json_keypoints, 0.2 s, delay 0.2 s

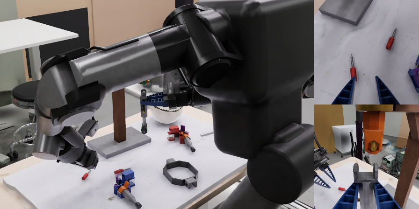R 381 -2 227, 71 69 -14, 70 -71 3, 22. L 402 220 67, 31 -62 -72, -93 -36 -9, 30. Camera -554 884 768, 65 -65 -40, -71 -70 0
{"right": {"points": [295.8, -84.6, 243.8, 366.2, 13.1, 225.8, 395.6, -16.8, 227.2]}, "left": {"points": [364.8, 295.0, 153.2, 378.7, 211.5, 64.6, 425.0, 229.5, 69.0]}}

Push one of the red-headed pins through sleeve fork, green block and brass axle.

{"right": {"points": [299.6, -82.8, 255.2, 379.5, 5.6, 237.2, 393.1, -9.0, 237.3]}, "left": {"points": [368.5, 300.6, 151.9, 384.4, 220.2, 60.8, 429.8, 241.5, 63.7]}}
